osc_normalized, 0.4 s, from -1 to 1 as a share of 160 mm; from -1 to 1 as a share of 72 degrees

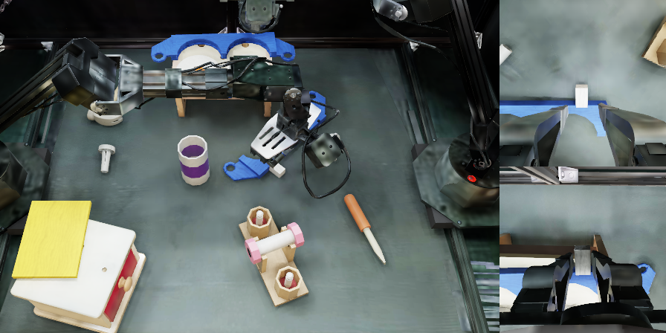R 329 -52 149, 1 1 -100, 1 -100 -1, 18. L 48 -95 59, 0 0 -100, -71 70 0, 35. Camera -500 -11 857, 55 -3 -84, -2 -100 2

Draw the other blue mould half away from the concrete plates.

[-0.003, 0.001, 0.000, -0.003, 0.001, 0.000, -0.19, 0.000, 0.000, 0.000, 0.000, 0.000, 0.000, -0.14]
